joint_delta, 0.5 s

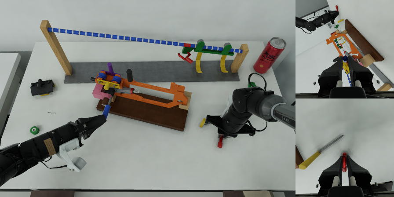R joints 10 99 -47 2 44 26, 257 -240 19, -4 1 -100, -30 -95 0, 9. L joints 2 72 -13 71 -57 79, 242 135 155, 58 -76 -29, 20 48 -85, 13. Camera -4 -7 705, 50 2 -87, 1 -100 -1

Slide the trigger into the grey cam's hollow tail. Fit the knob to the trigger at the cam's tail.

R500500500500500500491 L412604480395517587487
